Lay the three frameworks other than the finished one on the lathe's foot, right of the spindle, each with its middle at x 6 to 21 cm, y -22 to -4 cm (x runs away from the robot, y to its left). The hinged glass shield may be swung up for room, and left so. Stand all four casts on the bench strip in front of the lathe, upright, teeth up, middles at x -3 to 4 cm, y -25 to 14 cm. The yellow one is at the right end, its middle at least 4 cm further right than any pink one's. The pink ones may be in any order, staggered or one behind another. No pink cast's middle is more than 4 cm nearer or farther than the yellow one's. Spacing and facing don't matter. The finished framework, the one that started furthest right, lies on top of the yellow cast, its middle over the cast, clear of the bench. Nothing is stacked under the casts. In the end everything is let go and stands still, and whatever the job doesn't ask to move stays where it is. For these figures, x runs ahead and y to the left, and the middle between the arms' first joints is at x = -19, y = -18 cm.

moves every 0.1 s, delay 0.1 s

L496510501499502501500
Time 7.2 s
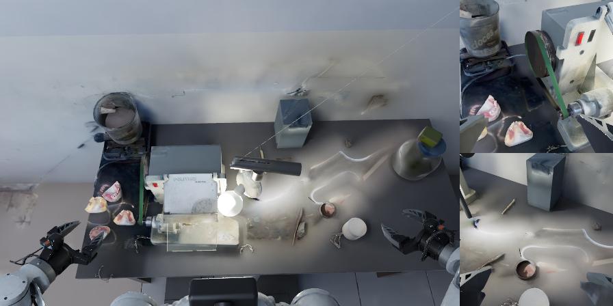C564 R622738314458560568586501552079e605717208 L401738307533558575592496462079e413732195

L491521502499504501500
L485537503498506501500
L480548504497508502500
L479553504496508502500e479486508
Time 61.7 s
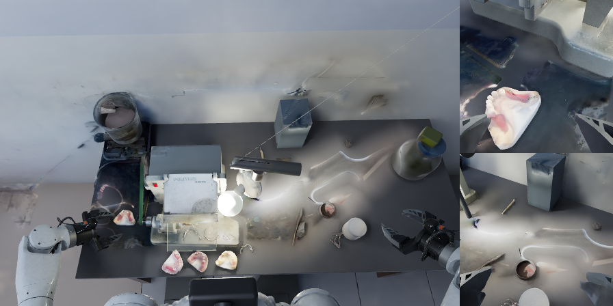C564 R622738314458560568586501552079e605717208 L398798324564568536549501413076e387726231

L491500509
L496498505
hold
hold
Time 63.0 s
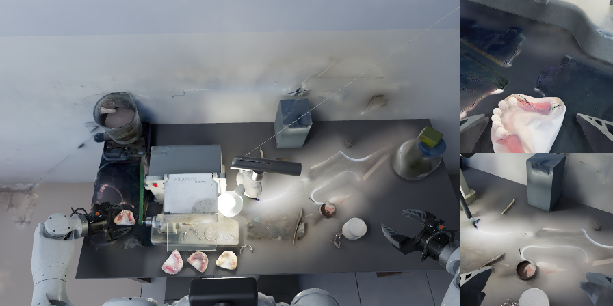C564 R622738314458560568586501552079e605717208 L404809332564570533546500411078e389733242

L501505501500500500460
L501502500500500500460
L500501500500500500460
L500501500500500500460
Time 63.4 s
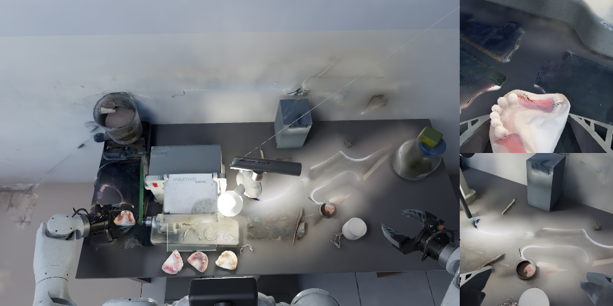C564 R622738314458560568586501552079e605717208 L404811332564570533546500411062e390733243

L500501500500500500460
L500501500500500500460
L499490499
L497480499
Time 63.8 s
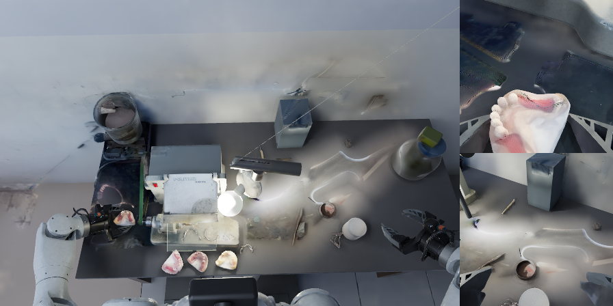C564 R622738314458560568586501552079e605717208 L404810332564570533546500411062e389732243

L492470496
L489467492501499500490
L501476479501494500490
L514486468501490500490
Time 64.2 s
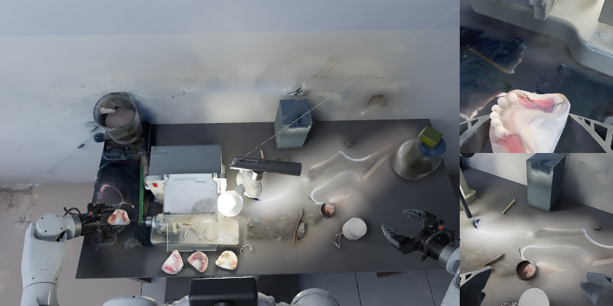C564 R622738314458560568586501552079e605717208 L401799330563569536549501413062e386726236

L527497453499489499490
L531498451500486498490
L533499450501485498490
L533497453501485498490
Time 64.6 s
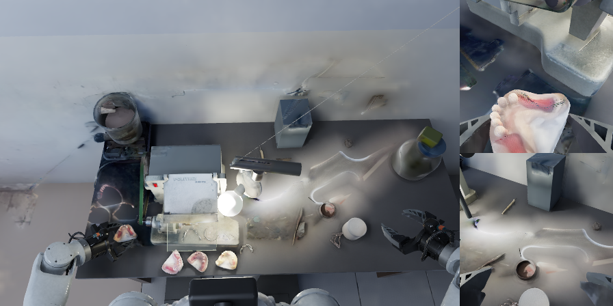C564 R622738314458560568586501552079e605717208 L411798313555568548565501424062e392721211

L534496454501485498490
L533497454501484499490
L527505466500488499490
L522513478498493499490
